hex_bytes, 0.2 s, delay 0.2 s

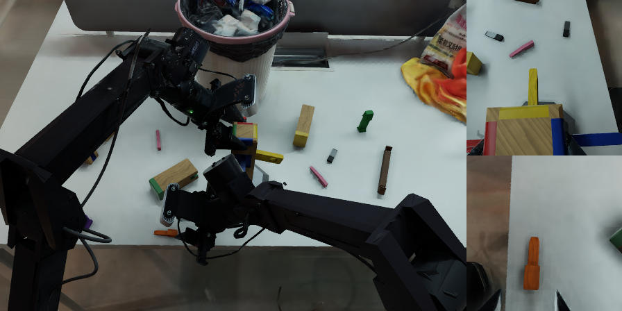R -91 679 304, -70 72 6, 9 0 100, 36. L 26 531 430, 71 71 -2, -4 0 -100, 48. Camera 716, 2 81 58, 100 -2 0

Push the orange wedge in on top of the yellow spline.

7EC80084280080080094B8008008008008008009D9
